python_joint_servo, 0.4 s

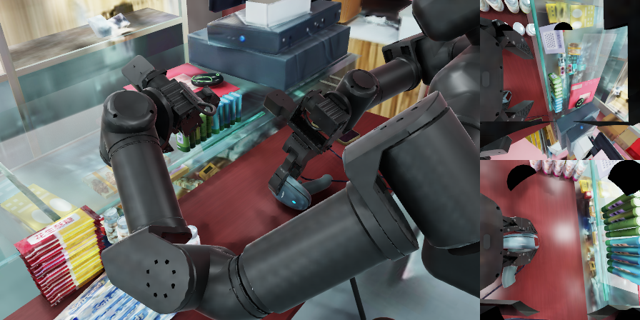R joints -57 -43 82 -122 -125 5 -82, 395 -76 40, 36 3 -93, -5 -100 -5, 43. L joints -48 33 -26 -93 129 65 63, 543 69 201, 41 -52 -75, -24 -85 47, 108. Camera -69 622 694, 53 -63 -57, -76 -65 0
right.servo_j([-0.992, -0.759, 1.431, -2.136, -2.177, 0.088, -1.426])
right.gripper.move(0.043)
left.servo_j([-0.832, 0.582, -0.448, -1.628, 2.259, 1.131, 1.098])
left.gripper.move(0.108)

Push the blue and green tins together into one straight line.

right.servo_j([-1.083, -0.734, 1.485, -2.079, -2.290, 0.092, -1.414])
right.gripper.move(0.037)
